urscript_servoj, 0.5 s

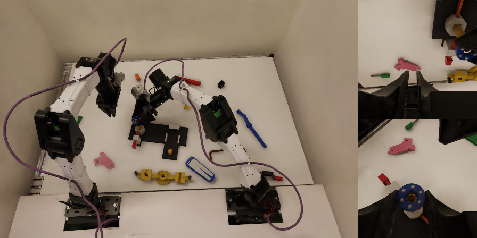R joints 38 143 122 -43 -75 -64, 323 144 114, -51 83 -23, 85 52 0, 39. L joints -12 109 101 -78 1 -2, 333 235 156, 6 -2 -100, -18 -98 1, 12. Camera -169 -24 945, 51 -1 -86, -4 -100 -1
servoj([0.6627, 2.4973, 2.1279, -0.7590, -1.3104, -1.1159]) # right
rq_move(133) # right
servoj([-0.2093, 1.9086, 1.7669, -1.3644, 0.0096, -0.0345]) # left
rq_move(217) # left

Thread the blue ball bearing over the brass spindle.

servoj([0.6615, 2.5138, 2.1060, -0.7408, -1.2922, -1.1115]) # right
rq_move(175) # right
rq_move(218) # left
